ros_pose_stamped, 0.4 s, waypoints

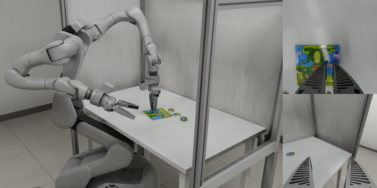R 361 -270 187, 94 -2 -34, -2 -100 1, 119. L 428 173 26, 2 2 -100, -50 87 0, 21. Camera 548 -1704 814, -10 93 -34, 99 11 0
right_pose: {position: {x: 0.3612, y: -0.2696, z: 0.1871}, orientation: {x: 0.818, y: -0.004, z: 0.575, w: 0.010}}
right_gripper: {position: 0.1188}
left_pose: {position: {x: 0.4278, y: 0.1729, z: 0.0255}, orientation: {x: -0.259, y: 0.966, z: 0.005, w: 0.013}}
left_gripper: {position: 0.0214}

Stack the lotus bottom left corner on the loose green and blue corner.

left_pose: {position: {x: 0.4308, y: 0.1750, z: 0.0192}, orientation: {x: -0.259, y: 0.966, z: 0.005, w: 0.014}}
left_gripper: {position: 0.0220}
